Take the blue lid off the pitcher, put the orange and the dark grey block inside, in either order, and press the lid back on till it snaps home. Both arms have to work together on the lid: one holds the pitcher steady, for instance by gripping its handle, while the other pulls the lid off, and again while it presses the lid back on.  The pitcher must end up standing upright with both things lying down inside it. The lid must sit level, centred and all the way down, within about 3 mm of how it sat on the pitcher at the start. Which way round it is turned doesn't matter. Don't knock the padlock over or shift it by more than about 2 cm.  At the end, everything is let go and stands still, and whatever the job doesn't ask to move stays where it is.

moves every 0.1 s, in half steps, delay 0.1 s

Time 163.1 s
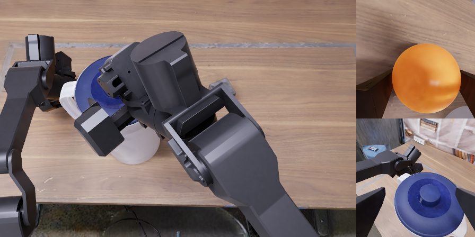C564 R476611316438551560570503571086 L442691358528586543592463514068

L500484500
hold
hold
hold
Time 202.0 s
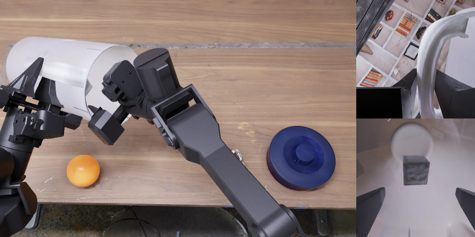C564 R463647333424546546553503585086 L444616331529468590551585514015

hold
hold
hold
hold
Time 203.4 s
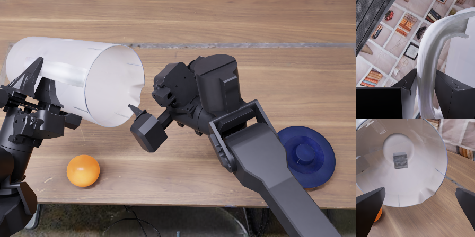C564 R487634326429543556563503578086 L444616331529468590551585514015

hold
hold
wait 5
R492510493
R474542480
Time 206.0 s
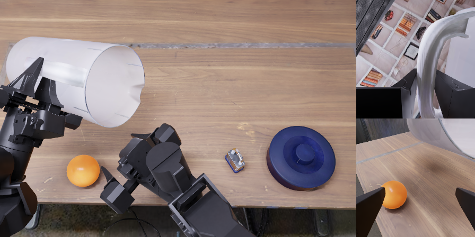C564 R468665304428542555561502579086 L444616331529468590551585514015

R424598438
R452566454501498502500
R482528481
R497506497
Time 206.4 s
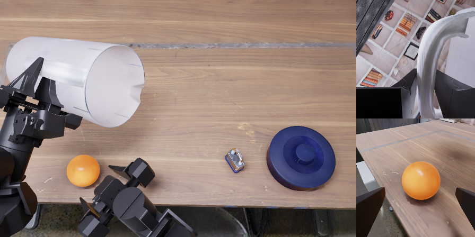C564 R455681294427541555561501580086 L444616331529468590551585514015

hold
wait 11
R483508514
R452530546
R429550568
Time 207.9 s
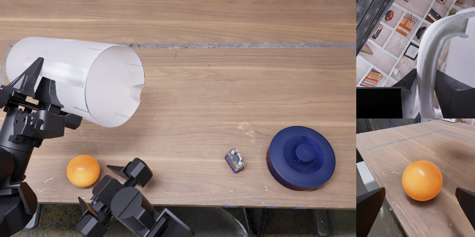C564 R454682295427541555561501580086 L444616331529468590551585514015

R440550559
R471524528
R493504508
hold
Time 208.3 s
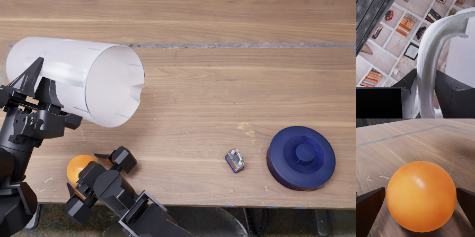C564 R444691305427541555561502579086 L444616331529468590551585514015

hold
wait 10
R500500500500500500460
R499500498500500500460
R500498500500500500460
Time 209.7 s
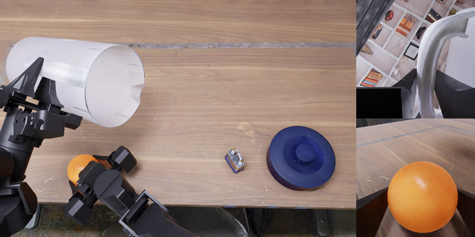C564 R444691305427541555561502579071 L444616331529468590551585514015

R499500498500500500460
R500500500500500500460
R499500498500500500460
R500488500
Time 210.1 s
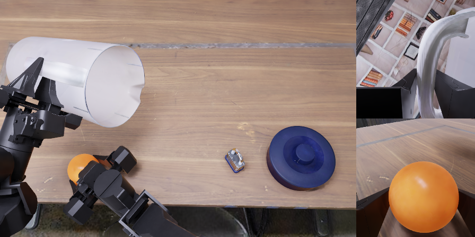C564 R444691305427541555561502579069 L444616331529468590551585514015

R501474502
R500468500
R500472500
R500486500
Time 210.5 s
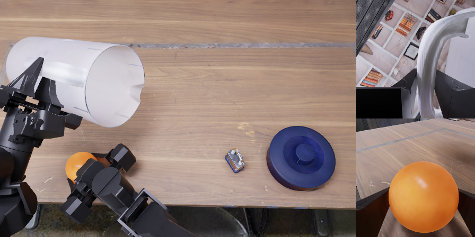C564 R444687305427541555561502579069 L444616331529468590551585514015

R500496500
hold
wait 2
R509492505
R541472516497502497490
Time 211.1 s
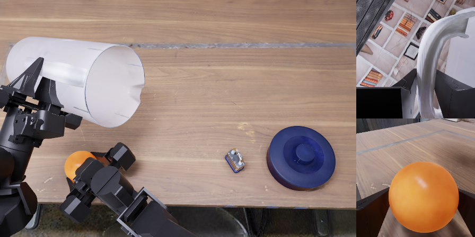C564 R444686305427541555561502579069 L444616331529468590551585514015

R579446529497506493490
R615430531494508489490
R633422522491506489490
R640428505491506489490
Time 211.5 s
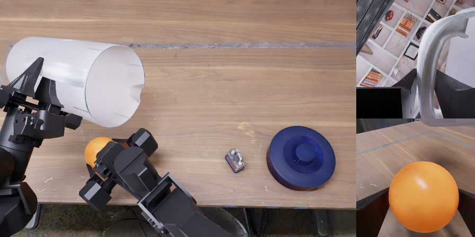C564 R461674310431546556564502577069 L444616331529468590551585514015

R630440493491506492490
R603458484492504493490
R564472487
R525490493
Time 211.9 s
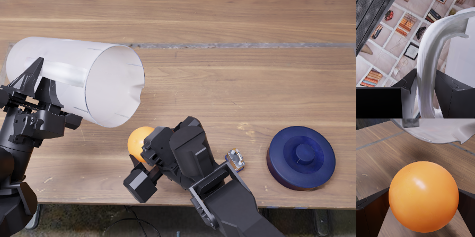C564 R484662310436552556567503574069 L444616331529468590551585514015

R504498499
hold
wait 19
R499492506
R498470522503500503490
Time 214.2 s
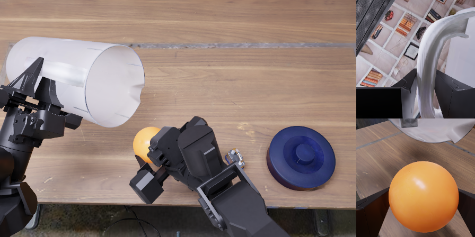C564 R486662309436553556567503574069 L444616331529468590551585514015

R498446542504498505490
R501422556505496506490
R505412560506494508490
R510408561506494508490
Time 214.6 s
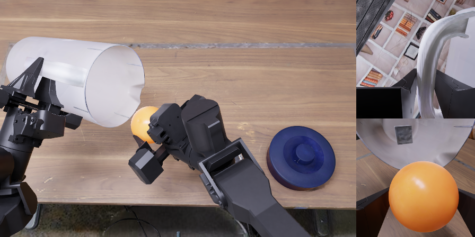C564 R486650318433549556566503575069 L444616331529468590551585514015

R516416552506496508490
R516432539507496505490
R510460522
R503484507
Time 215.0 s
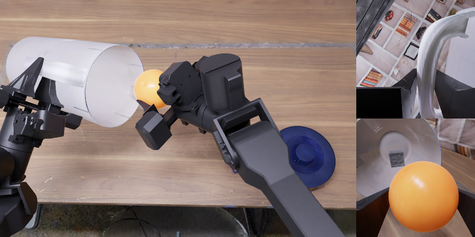C564 R488635328429543556563503577069 L444616331529468590551585514015

hold
hold
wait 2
R485506504500498500490
R450518514500492500490
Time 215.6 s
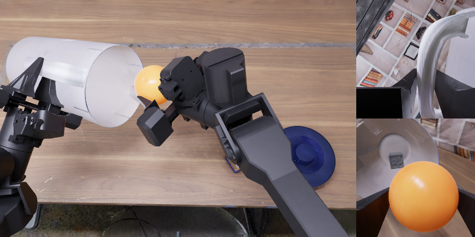C564 R488634329429543556563503578069 L444616331529468590551585514015

R408540523497488497490
R384556521496484495490
R388556513497486497490
R424540507499490498490
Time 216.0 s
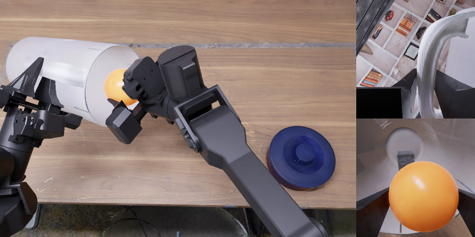C564 R473641332426545549557503582069 L444616331529468590551585514015

R470518504
R495502504
hold
hold
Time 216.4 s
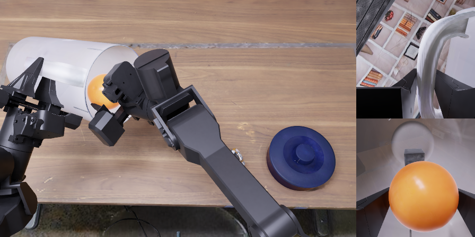C564 R463647332424546545553503585069 L444616331529468590551585514015

hold
hold
R500500500500500500518
R500500500500500500518
R500500500500500500517
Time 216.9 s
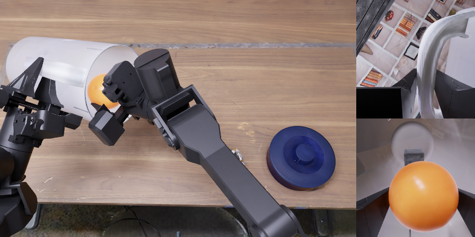C564 R463647332424546545553503585069 L444616331529468590551585514015

hold
hold
hold
hold
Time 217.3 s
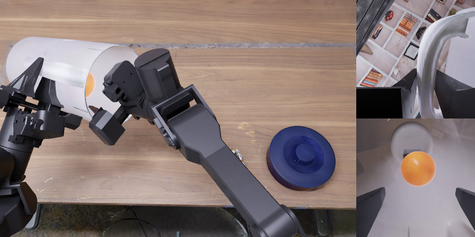C564 R463647333424546546553503585086 L444616331529468590551585514015

hold
hold
hold
hold
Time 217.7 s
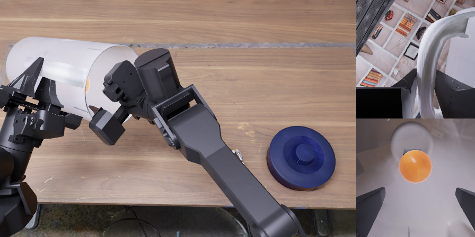C564 R463647333424546546553503585086 L444616331529468590551585514015

R515492496500502500500
R550470488501508502500
R588448475503514503500
R612440467504516505500
R604452463503516503500
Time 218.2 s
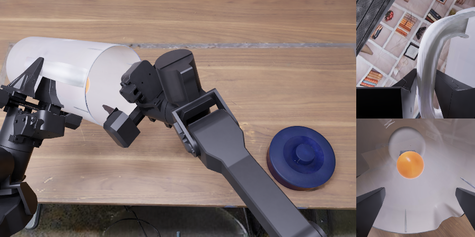C564 R475640329426545551558503582086 L444616331529468590551585514015

R570472472501510502500
R530488486
R507498497
hold
